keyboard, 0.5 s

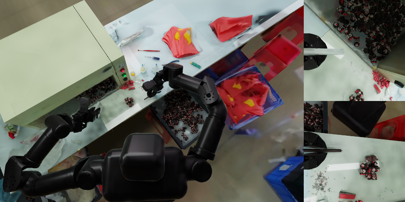R -8 1090 385, -34 91 -25, -59 1 81, 8. L -355 1052 270, 15 84 52, 96 0 -27, 6. Camera 1125, 0 95 30, 100 0 0

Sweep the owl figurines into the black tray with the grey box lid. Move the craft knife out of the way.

R> r1 x8 L> x5
